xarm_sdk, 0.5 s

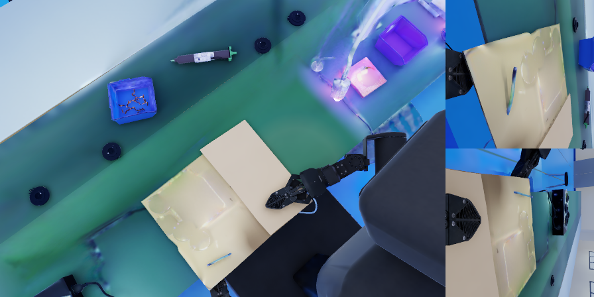R 165 28 22, 19 93 -33, 98 -20 0, 0. L 97 268 -31, 82 -30 -49, -35 -94 0, 0. Camera 185 175 959, 19 -14 -97, -61 -79 0
right.set_servo_cartesian([164.7, 27.8, 21.6, 179.2, -70.8, 79.4])
right.set_gripper_position(0)
left.set_servo_cartesian([97.3, 268.1, -30.6, 179.7, -60.5, -20.1])
left.set_gripper_position(0)

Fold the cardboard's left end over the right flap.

right.set_servo_cartesian([162.9, 23.2, 12.2, 179.8, -69.3, 78.6])
left.set_servo_cartesian([96.2, 270.5, 32.9, 180.0, -60.0, -22.3])
